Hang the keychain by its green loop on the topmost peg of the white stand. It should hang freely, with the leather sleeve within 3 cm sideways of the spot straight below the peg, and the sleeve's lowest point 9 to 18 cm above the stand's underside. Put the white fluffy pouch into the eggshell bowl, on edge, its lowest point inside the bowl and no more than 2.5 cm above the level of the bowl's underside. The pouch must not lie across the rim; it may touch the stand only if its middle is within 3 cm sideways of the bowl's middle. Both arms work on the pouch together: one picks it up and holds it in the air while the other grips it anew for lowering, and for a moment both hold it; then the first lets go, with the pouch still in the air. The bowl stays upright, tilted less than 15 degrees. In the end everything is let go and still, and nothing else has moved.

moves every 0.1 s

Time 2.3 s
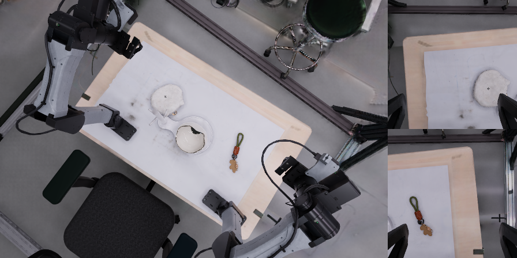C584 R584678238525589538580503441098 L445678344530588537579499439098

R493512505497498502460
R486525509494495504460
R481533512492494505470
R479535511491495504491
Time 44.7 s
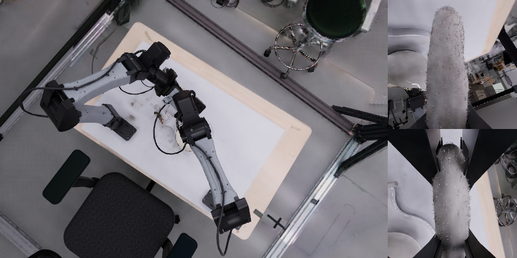C584 R495712298491583556566463566017 L489715305568564465567464565017

R498505502499499501494
R498504502499499501494
R498504502499499501494
R499504502499500500504
R499504502
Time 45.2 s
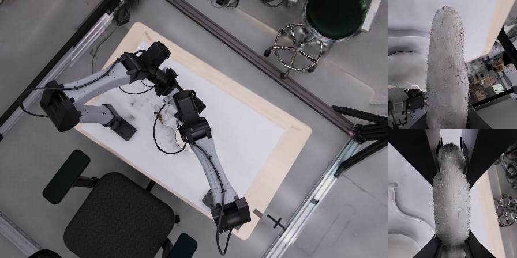C584 R494712299491583556566463566017 L489715305568565466567464565017

R499503501 L501499499
R499503500 L501498498
R500502499 L501498497
R500502499 L501498497
R500502499 L501498498
R500502499 L501498498
R499502499 L501498498
R499502499 L501498498
R499502499 L501498498
R500502499 L501498498
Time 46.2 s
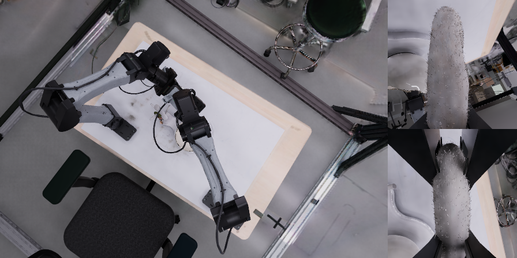C584 R494712299491583555566463566017 L489715306568565467566464566017

R500502499 L501498498499501499534
R500502499 L501498498499501499534
L500500500500500501520
R500492498 L499503504503499502500
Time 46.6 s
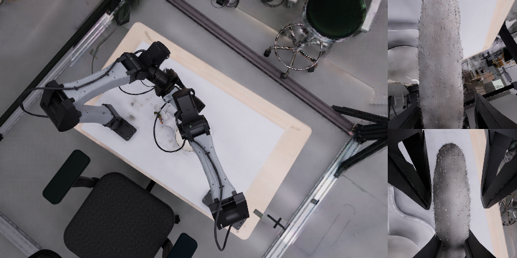C584 R494716299492584553566464567017 L489713304569562463567464565050

R500490499503500501500 L499504505503498503500
R501490499 L499504506503498503500
R501490499 L495500508503498503500
R501490499 L490495510503498503500
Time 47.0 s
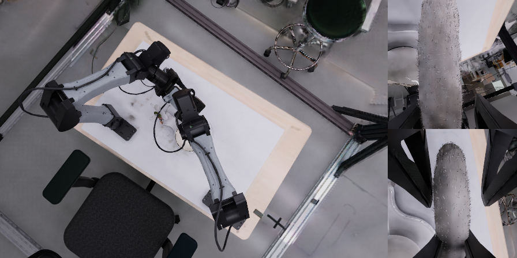C584 R494715299492584553566464566017 L489713305569563464567464565050

R500491499 L486492510502499502500
R500495500 L483491511
R513493502500501502500 L483491508
R527491503499502503500 L485490504
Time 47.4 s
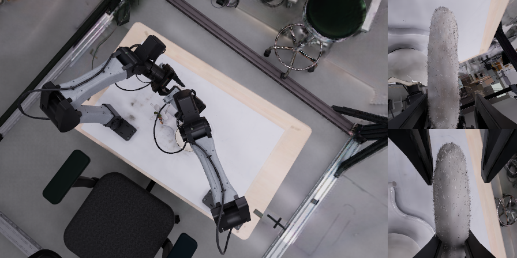C584 R496713299491583555567464565017 L486710308568565466566464566050

R539485503499502503500 L486490502
R530487501 L489493500
R526485497499499502500 L489493501
R525485495498498503500 L489492500499500499500
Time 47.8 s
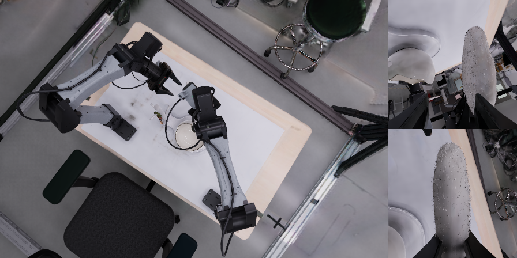C584 R508709300492583555571466561017 L483709309568565466567465565050

R532482495498498504500 L488489502
R526484497499499502500 L491491500
R524480495500498503500 L491490500
R522479492500497503500 L490491500499500499500
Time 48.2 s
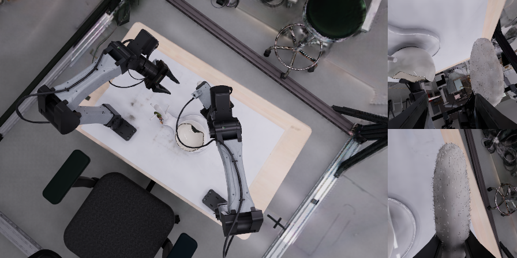C584 R518705299491583554574469560017 L480706310568565467566464566050

R529476490500497504500 L488490502499499498500
R524479493500498503500 L491491501
R521478489501497504500 L491491500499499498500
R518478484500496505500 L490491500499499498500
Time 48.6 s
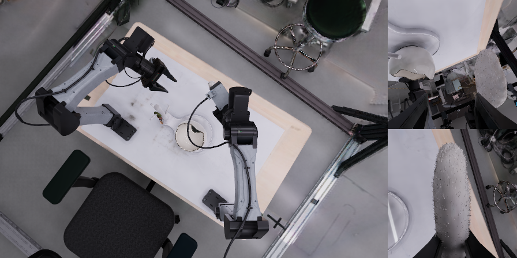C584 R528700297489583555576471558017 L478705311569565468565464567050

R522475480500496506500 L488489501499498498500
R515472472500496506500 L487489501499497498500
R501470466500493507500 L487489501499496498500
R489474464498491507500 L488490501499496498500
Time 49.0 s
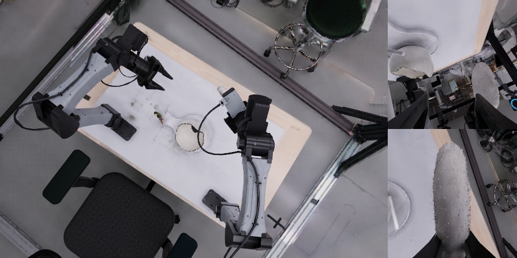C584 R535691289485581556578474557017 L475702312571564472562463569050

R474483467496488507500 L489491501499496499500
R465492472494488506500 L490493501498496499500
R457499474493487505500 L491493501498496498500
R452503474492487504500 L491494502498496498500
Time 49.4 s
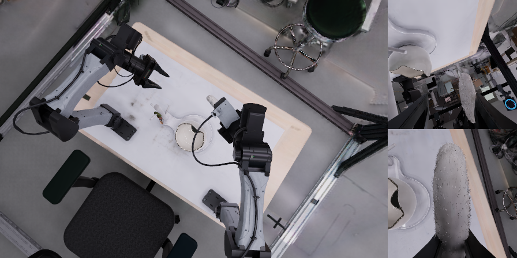C584 R525688281476582552572479566017 L472700314573564475558462572050

R453505474492488504500 L491494501498496498500
R456508474491490504500 L491495501498496499500
R470510481492494503500 L493496499498497499500
R472511480491494503500 L495497498
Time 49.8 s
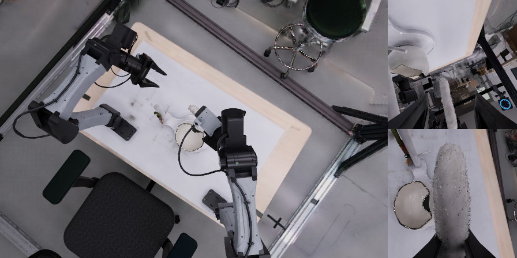C584 R513688274469584545565483574017 L470699314574564478555462574050

R471511478490493503500 L497498498
R468511475489491504500 L498499498
R472510476490492504500 L498499499
R480514479491494504500 L498499499
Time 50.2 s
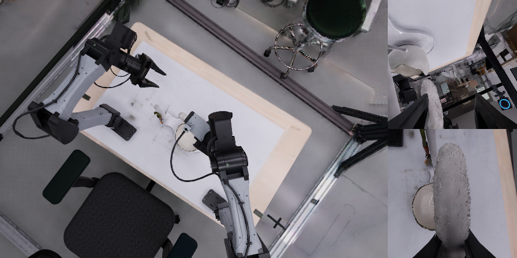C584 R505690269465586538559489580017 L470699314574563478555462574050

R486517482491496504500 L498499499
R488517484492496504500 L499500498
R489514488493496504500
R489511490495496504500
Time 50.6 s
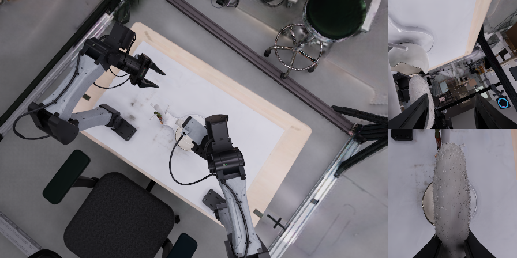C584 R503695265463587531558496582017 L470698314575563478554462575050

R489509492496497504500
R489508493497497504500
R490507493497497504500
R490507494497497504500
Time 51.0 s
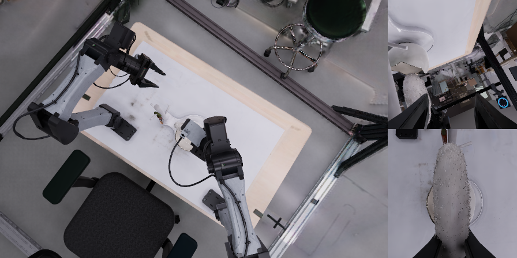C584 R502697263461587529556498582017 L470698314575562478554462575050

R491506494497497504500
R492504496497497504500
R493502497497497503500
R494501497498498503500
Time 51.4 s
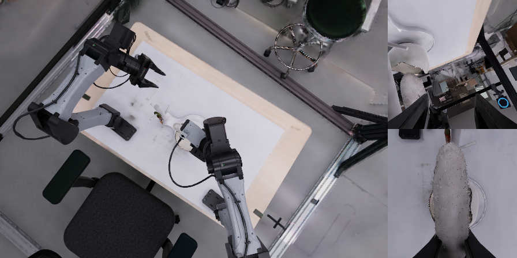C584 R501698262460587528556499583017 L469698314575563477554462575050

R494501498498498502500
R495501498498498502500
R495502498498498502500
R496502498
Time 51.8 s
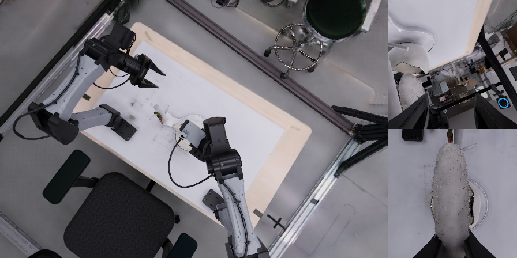C584 R500698262458586527555501583017 L469698314575563477554463575050

R498502499
R499503499
R500503500
R500503500
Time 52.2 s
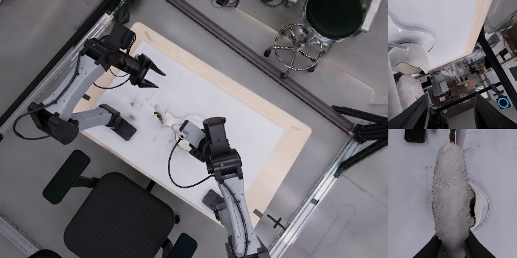C584 R499698262457586527555502584017 L469698314575563477554463575050

R501503500
hold
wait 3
R501503500
R500506500
